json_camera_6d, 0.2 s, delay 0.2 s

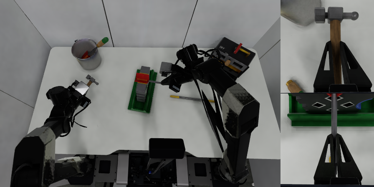R 103 -48 767, -61 19 77, 20 -90 38, 8. L -256 -23 806, 22 -54 81, 78 60 19, 15. Camera 824, -2 -39 -92
{"right": {"position": [0.103, -0.048, 0.767], "rotation": [-0.765, -0.384, -0.516, 0.199, -0.904, 0.378], "gripper": 0.008}, "left": {"position": [-0.256, -0.023, 0.806], "rotation": [0.584, -0.592, -0.555, 0.781, 0.595, 0.188], "gripper": 0.015}}

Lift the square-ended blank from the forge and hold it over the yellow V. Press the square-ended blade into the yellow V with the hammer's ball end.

{"right": {"position": [0.103, -0.048, 0.767], "rotation": [-0.765, -0.384, -0.516, 0.199, -0.904, 0.379], "gripper": 0.000}, "left": {"position": [-0.301, -0.012, 0.815], "rotation": [0.372, -0.770, -0.518, 0.913, 0.405, 0.053], "gripper": 0.000}}
